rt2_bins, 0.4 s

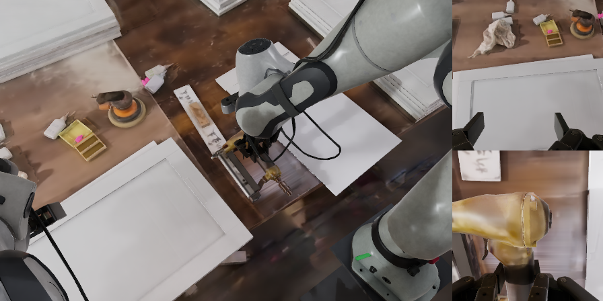R 376 -171 84, -21 0 -98, -2 -100 0, 36. L 347 354 386, 47 1 -89, 0 -100 -1, 87. Camera 17 175 962, 42 -27 -87, -55 -84 0

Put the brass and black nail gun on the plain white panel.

0 129 129 128 128 129 128 255 128 128 128 128 128 128 2
